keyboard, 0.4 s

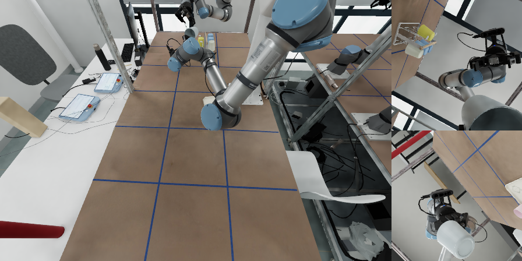R -58 448 1290, 9 19 -98, 64 74 20, 87. L -22 483 1067, 32 2 95, -46 -87 17, 3. Camera 914, -1 82 58, 100 1 0

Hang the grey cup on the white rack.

R> a12 r28 s44 k5 e5 L> a23 r30 w22 i2 q10 l4 x3
